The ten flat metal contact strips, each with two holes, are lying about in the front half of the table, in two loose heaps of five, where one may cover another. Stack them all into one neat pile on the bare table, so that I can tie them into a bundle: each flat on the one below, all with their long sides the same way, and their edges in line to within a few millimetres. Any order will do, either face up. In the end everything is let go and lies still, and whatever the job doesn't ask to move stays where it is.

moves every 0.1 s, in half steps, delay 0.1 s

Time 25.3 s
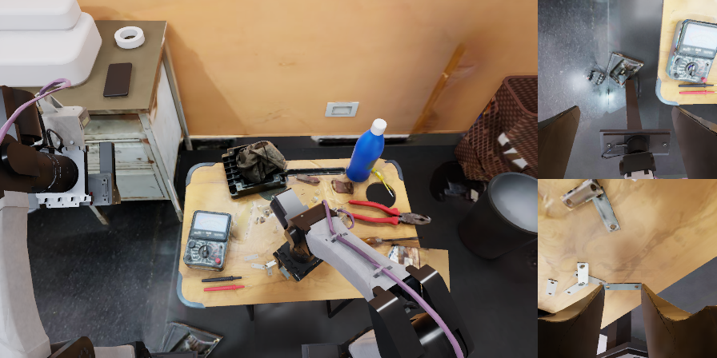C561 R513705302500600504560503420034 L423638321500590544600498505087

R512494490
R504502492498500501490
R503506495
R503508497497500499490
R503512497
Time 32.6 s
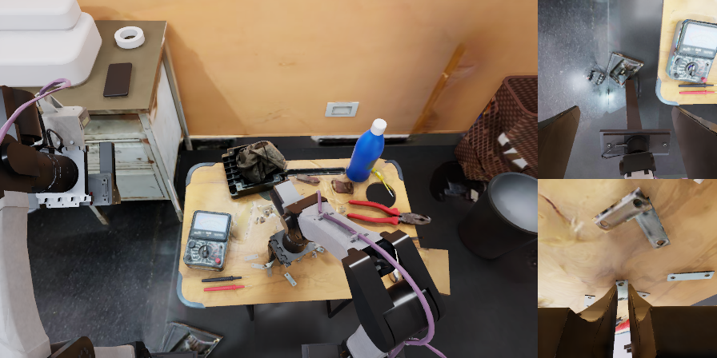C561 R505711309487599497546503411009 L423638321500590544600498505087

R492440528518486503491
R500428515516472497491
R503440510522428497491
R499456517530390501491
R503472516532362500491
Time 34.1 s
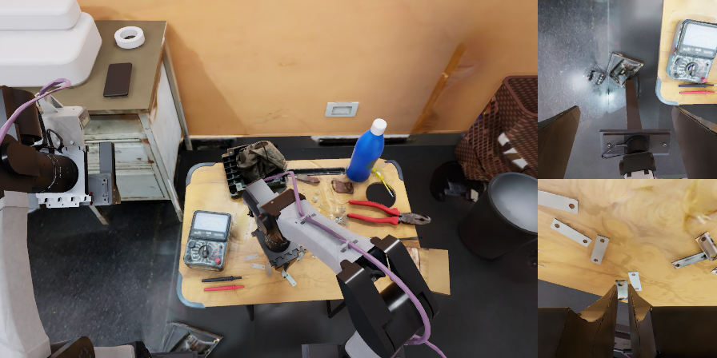C561 R510705303493600499590507544009 L423638321500590544600498505087

R524488484510470493491
R518496492507482496491
R515502500503492497491
R513508496
R511512496501498496491
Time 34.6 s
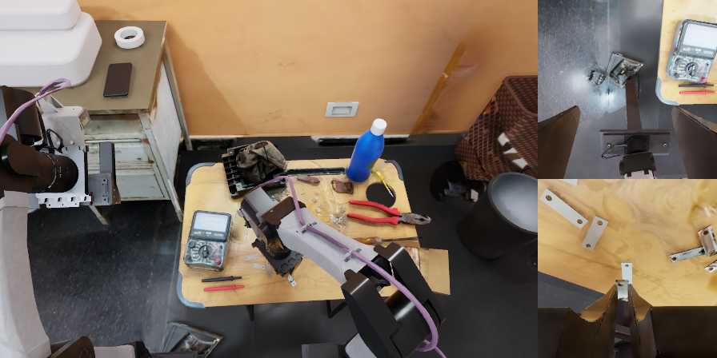C561 R513705301497600500582503558009 L423638321500590544600498505087

R511516496
R508516499
R508516498
R508510498
R508506498
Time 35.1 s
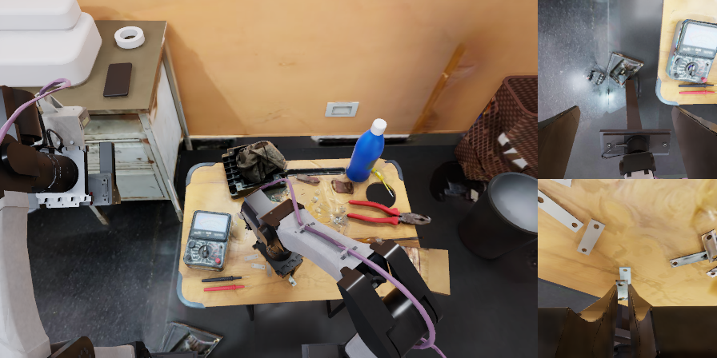C561 R514707300498600499581502558009 L423638321500590544600498505087

R506504500
R506504500
R506504500
R506502498
hold
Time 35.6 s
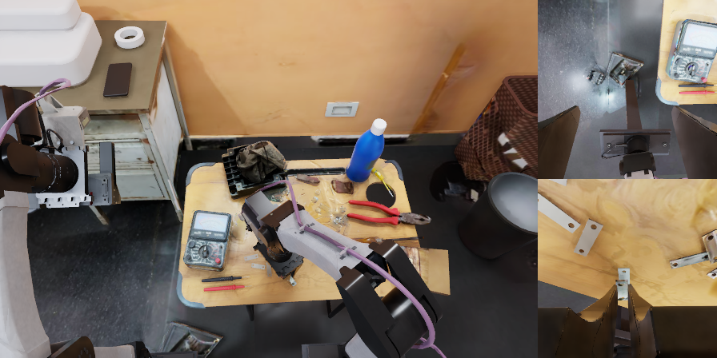C561 R514708300499600499581501558009 L423638321500590544600498505087

hold
hold
hold
hold
hold
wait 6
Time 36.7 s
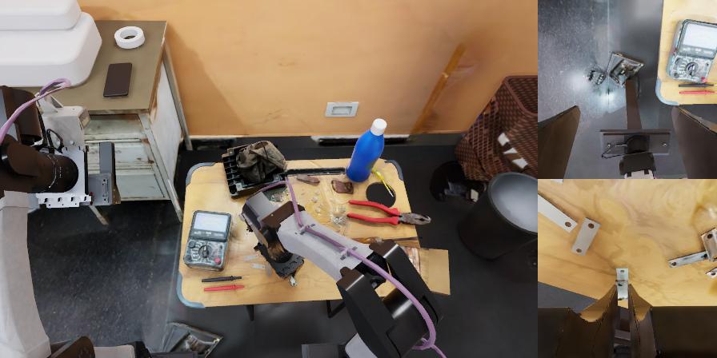C561 R515708300499600500581501558009 L423638321500590544600498505087

hold
hold
R501506502498498501491
R499512503498496501491
R500514500
R501514497
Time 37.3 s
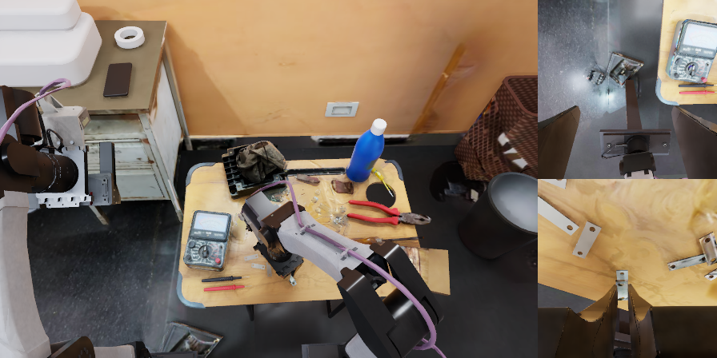C561 R514708301498600501580501559009 L423638321500590544600498505087

R503512495
R503510497
R503510495
R503510495
R503510495
R501510497
R501508497
R499506498
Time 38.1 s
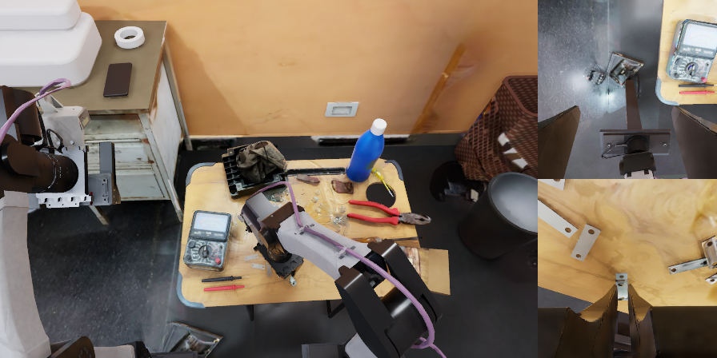C561 R515709300499600500580501560009 L423638321500590544600498505087

hold
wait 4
R500500500500500500516
R500500500502500499516
R500500500502500499513
hold
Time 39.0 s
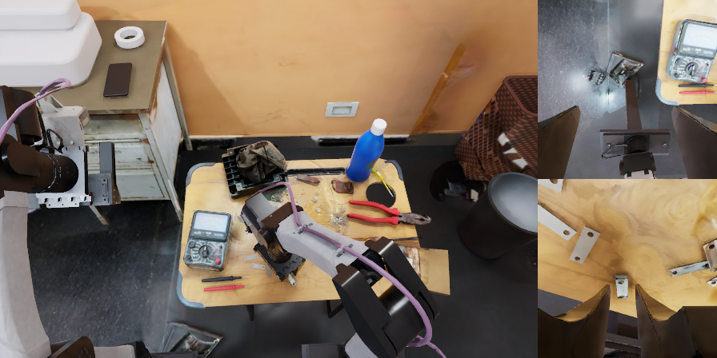C561 R515710300499600500580501560023 L423638321500590544600498505087

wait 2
R491480511506500505500
R481462525511500509500
R472446526513488508500
R465430528513476508500
R469442522513430507492
R479460519514390504492
R460474521509400501495
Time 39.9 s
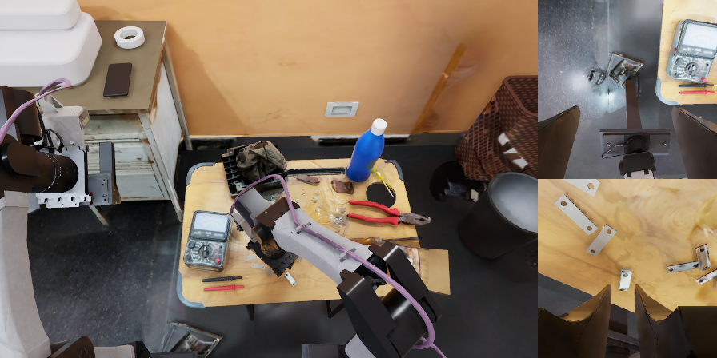C561 R511705302497600502568500573019 L423638321500590544600498505087

R435480527506426500500
R416484533504452501500
R434492525502470499500
R446496521501476497500
R450496520499476498500
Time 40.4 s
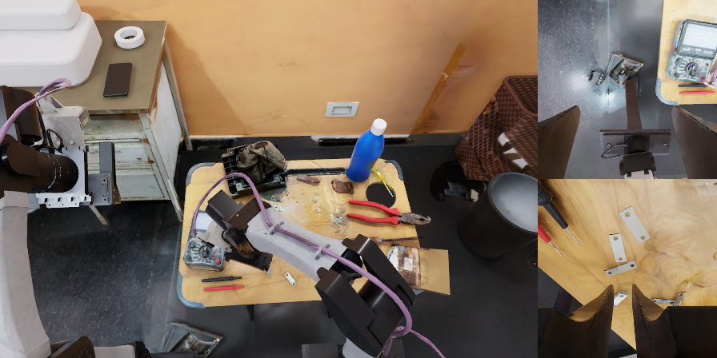C561 R501704306496600502533499595017 L423638321500590544600498505087

R448496521502476499500
R459496517502480499500
R478500509499488498500
R492504502499492498500
R499506498499496496500
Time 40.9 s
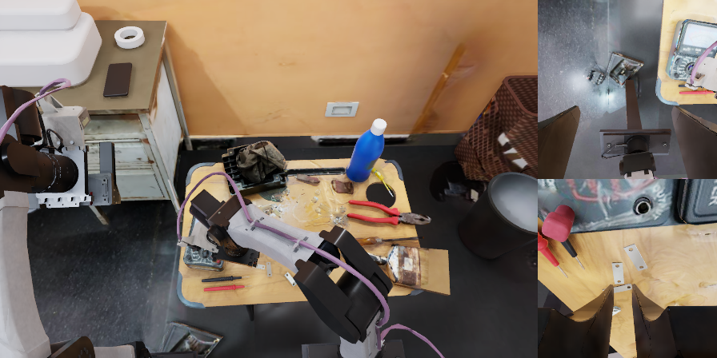C561 R494705309497600501522500598017 L423638321500590544600498505087

R503508495
R506512492496496495500
R508514491496498495500
R505516494
R503516495
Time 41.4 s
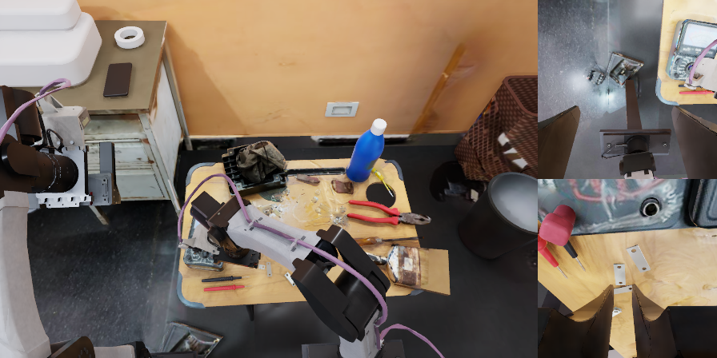C561 R495707308498600500521500598017 L423638321500590544600498505087

R501512497
R501508497
R501506497
R501506497
R501506497
R499504498
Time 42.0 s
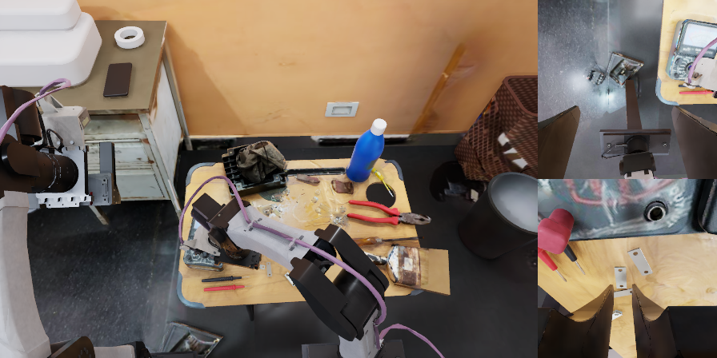C561 R495708308499600499521501598017 L423638321500590544600498505087

hold
hold
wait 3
R500506500
R500512500
R502516499
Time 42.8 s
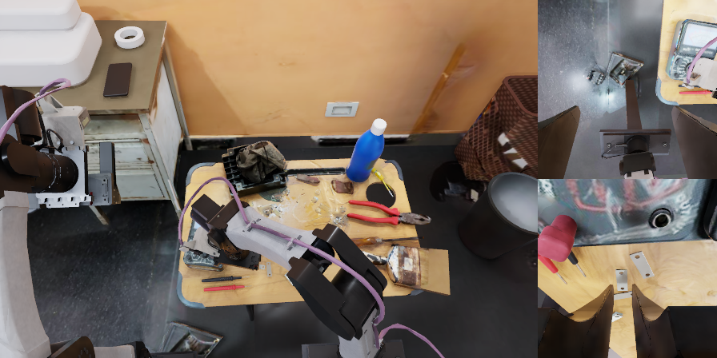C561 R495708307499600499521501598017 L423638321500590544600498505087

R503514497
R502510499
R502506499
hold
hold
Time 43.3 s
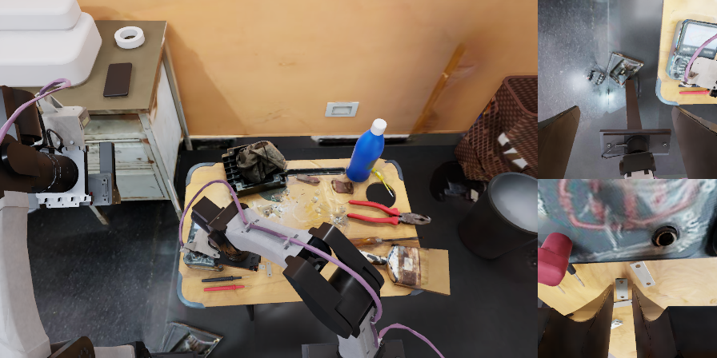C561 R495711307499600499521501598017 L423638321500590544600498505087

hold
hold
R502500499500500500483
R502500499500500500483
R501500497500500500491
R501500497500500500491
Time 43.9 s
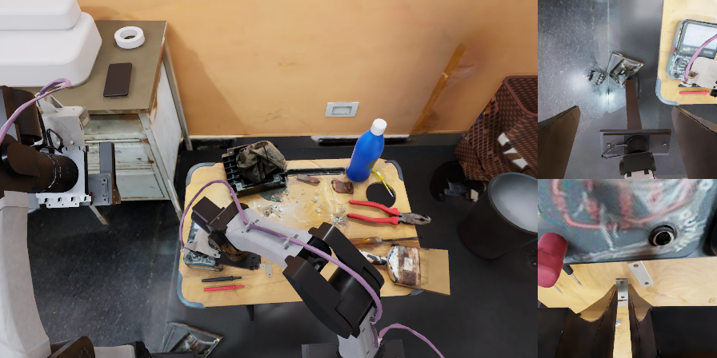C561 R495711308500600500520500598009 L423638321500590544600498505087

R501500497500500500491
R490480507504500505491
R478458517508500512491
R488436514508508512491
R497412511508518512491
R492418515509564514491
R481436521510608518491
R514464510506602513491
R544474494503580510491
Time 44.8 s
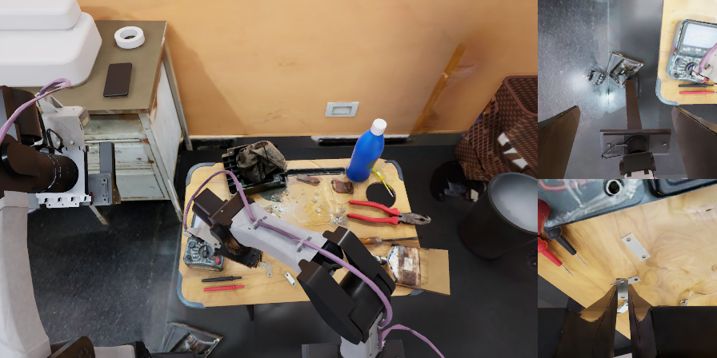C561 R496704307498600502546499589009 L423638321500590544600498505087

R556478486502552506491
R558482484504538505491
R554488485504532505491
R546488487504526505491
R538484494506528506491
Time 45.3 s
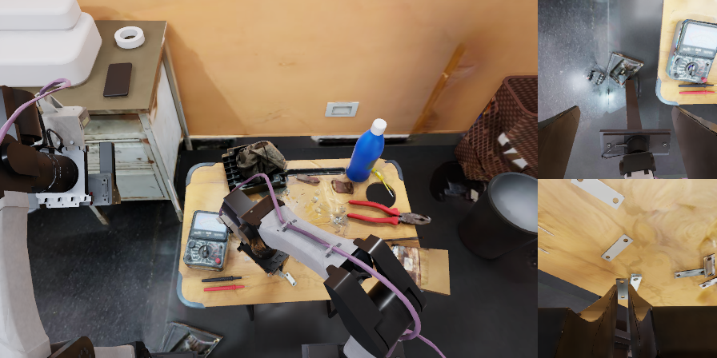C561 R509704302500600500570500571009 L423638321500590544600498505087

R529482499506526506491
R525482500506526506491
R514490504506518505491
R504498505504512505491
R498502507503508503491
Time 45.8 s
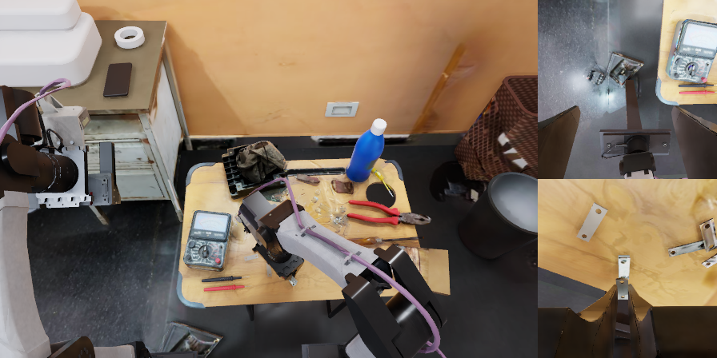C561 R515705299500600500578500563009 L423638321500590544600498505087

R498504507501508502491
R500506506501508502491
R500508506501508502491
R501510504500508500491
R500506506500506500491
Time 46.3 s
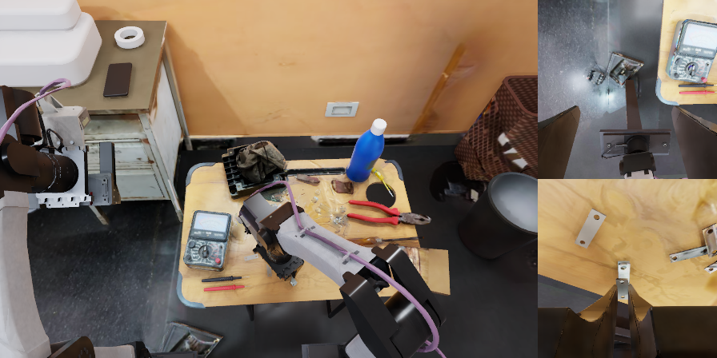C561 R515707299500600500578500562009 L423638321500590544600498505087

R500502506501506502491
R498498507501506502491
R498496507501506502491
R498496507501506502491
R498496507501506502491
R498496507501506502491
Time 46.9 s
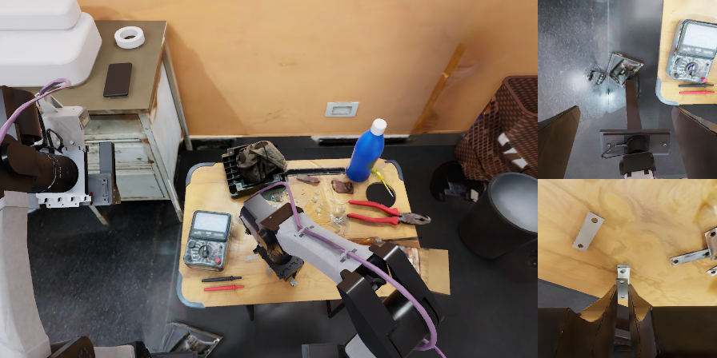C561 R515708299501600500579500561009 L423638321500590544600498505087

R495496506
R495496506
R495494506
R495494506
R493494504
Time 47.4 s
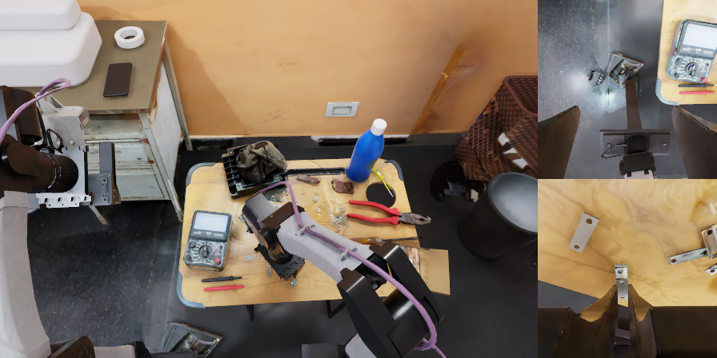C561 R515708299501600500580500559009 L423638321500590544600498505087

R495496504
R496498501
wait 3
R500506500
R501510497
R501512497
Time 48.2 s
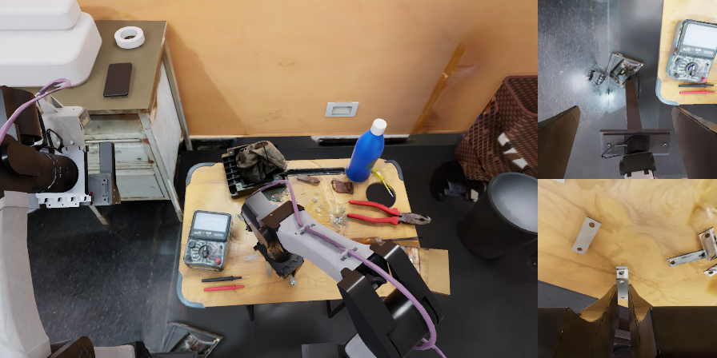C561 R515707300500600500581500559009 L423638321500590544600498505087

R501514497
R503512495
R504510492
R506510492
R506510492
R506510492
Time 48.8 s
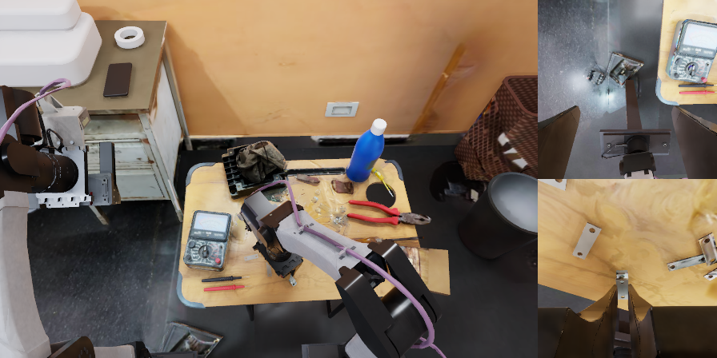C561 R514708301499600501581500559009 L423638321500590544600498505087

R508510491
R506506492
R503504497
hold
hold
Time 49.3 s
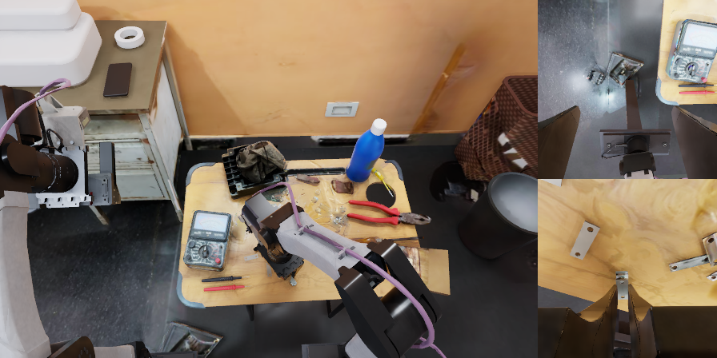C561 R515709300500600500581500559009 L423638321500590544600498505087

hold
R500500500500500500516
R500500500500500500516
R500500500500500500513
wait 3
R491482511508500504500
R483464524513500508500
R479450526511516509500
R476436529512530511500
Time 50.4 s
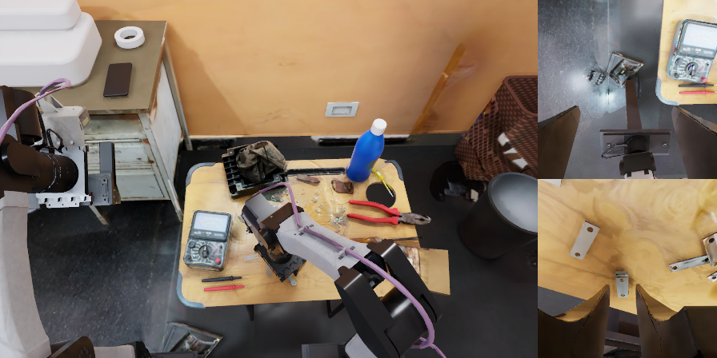C561 R515709300500600500581500559024 L423638321500590544600498505087

R458448534509544510492
R447466538506550506492
R442484535501554504495
R448498527496556501500
R454496521496556501500
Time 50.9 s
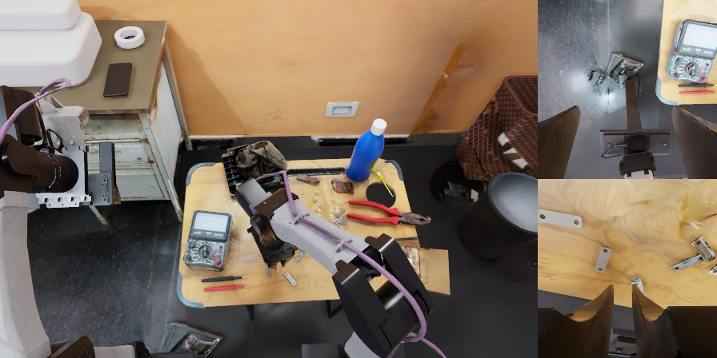C561 R507704306497600504593501536017 L423638321500590544600498505087

R454488521501556504500
R468492512501540502500
R482498504500524500500
R491502499500512500500
R495504497500504500500
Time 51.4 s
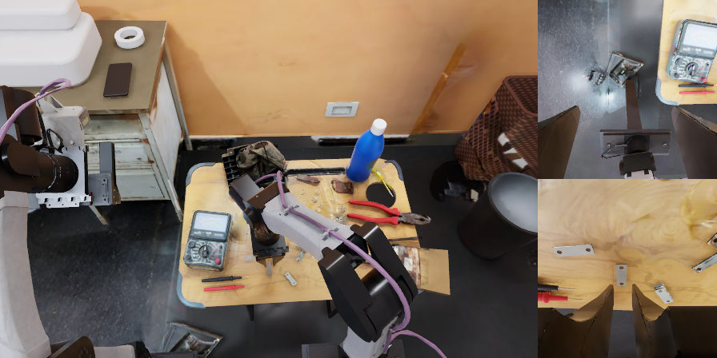C561 R502706307499600502599501511017 L423638321500590544600498505087

R499508492497502499500
R501510491
R499512492
R499512496
R499508496
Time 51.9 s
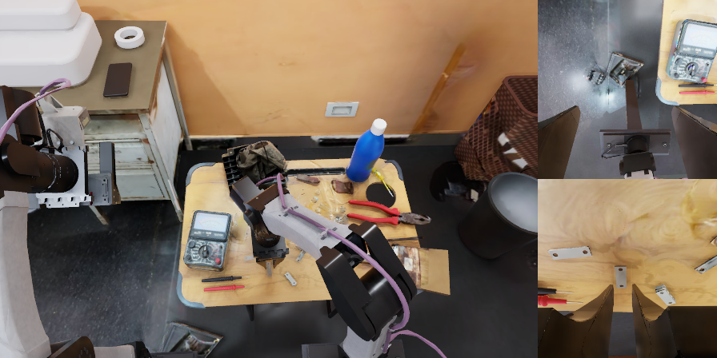C561 R503708307499600501600501509017 L423638321500590544600498505087

R499504496
hold
hold
hold
hold
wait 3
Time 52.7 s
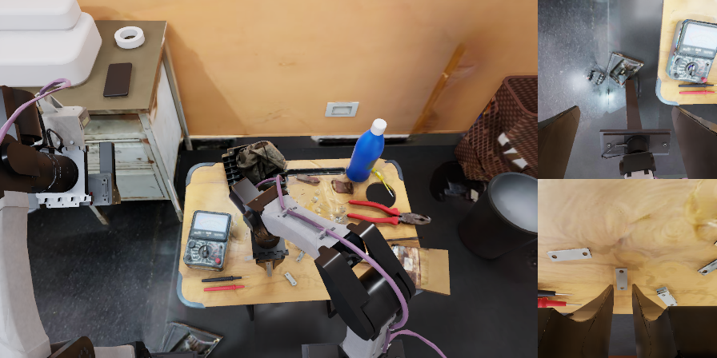C561 R502708306499600501600501509017 L423638321500590544600498505087

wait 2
R500506500
R500512500
R499516498
R501514497
R502510499
R502504499
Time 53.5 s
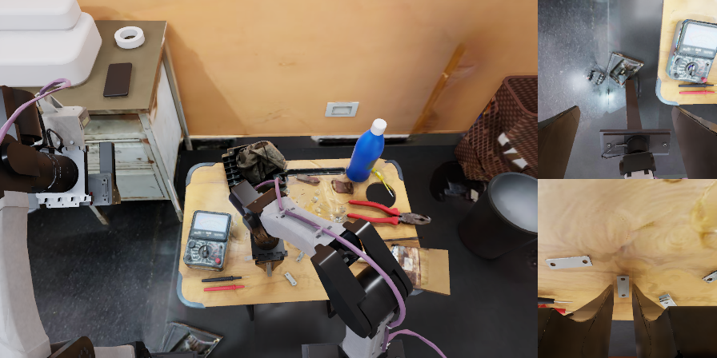C561 R502711306499600501600501509017 L423638321500590544600498505087

hold
hold
hold
R500500500499500498483
R500500500499500498483
R498500501500500500491
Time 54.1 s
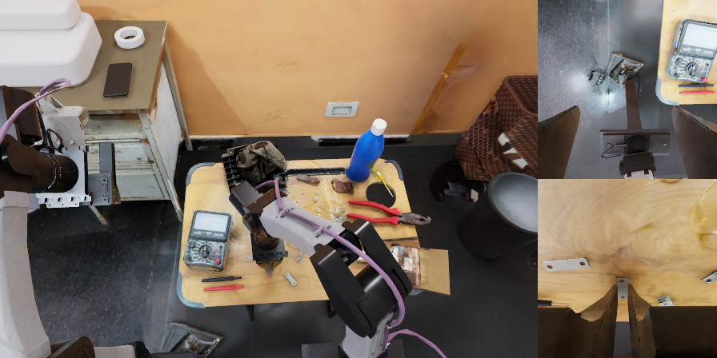C561 R503711306500600501600500509009 L423638321500590544600498505087

R498500501500500500491
R498500501500500500491
R489480512506500505491
R481460525511500509491
R486434521513484508491
R492410515513468508491
R518428496510456505491
R536452489511448507491
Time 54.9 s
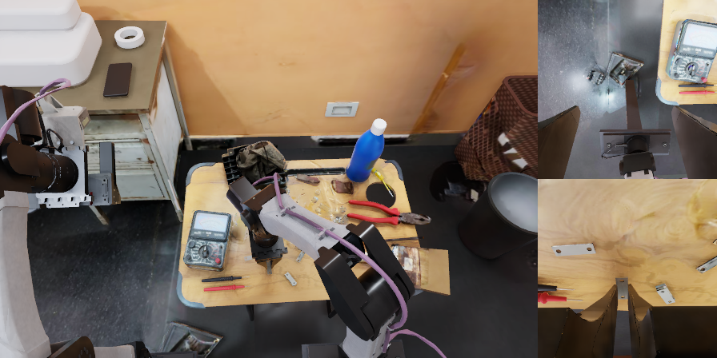C561 R502706306499600501599500516009 L423638321500590544600498505087

R534472489508460504491
R546488479504458499491
R547492477501458497491
R542490480502464499491
R536486489504460501491
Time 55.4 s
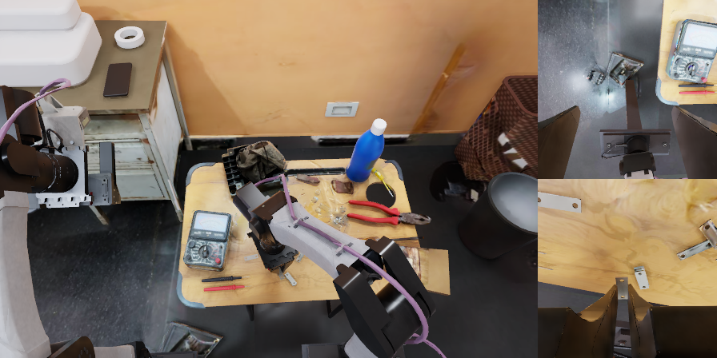C561 R509704302499600501591500540009 L423638321500590544600498505087

R535486491507456502491
R530486495507464502491
R519492500505476503491
R512500505504488501491
R510504505503494501491
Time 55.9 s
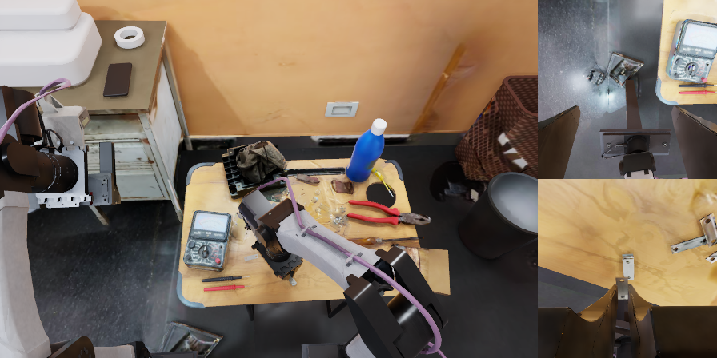C561 R514704299500600500582500558009 L423638321500590544600498505087

R509508503502496499491
R509510503499496498491
R509512503
R509514503
R509508503
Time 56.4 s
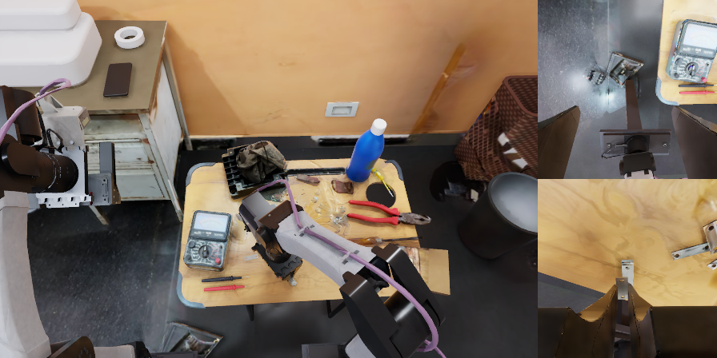C561 R514706299500600500581500559009 L423638321500590544600498505087

R509502503
R509500503
R508500504
R508500504
R508500504
R508500504
R505498503
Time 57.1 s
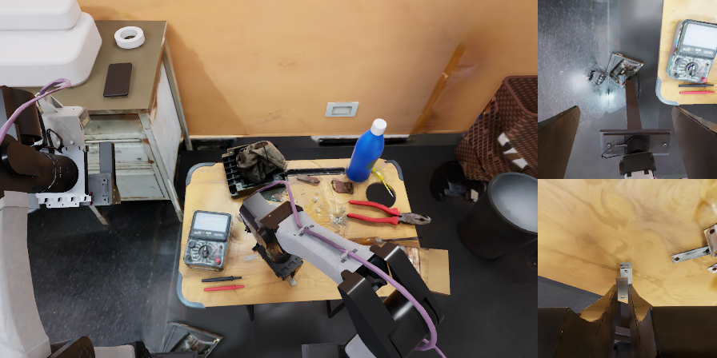C561 R514707299500600500581500559009 L423638321500590544600498505087

hold
hold
hold
R501504502
R501510502
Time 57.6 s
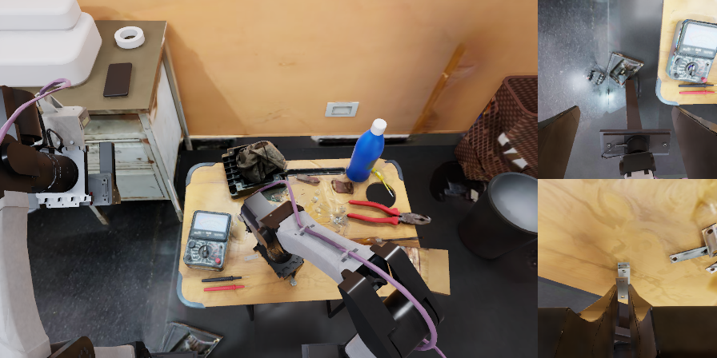C561 R515707299500600500580500560009 L423638321500590544600498505087

R503508501
R502508499
R500508500
R500506500
R501504497
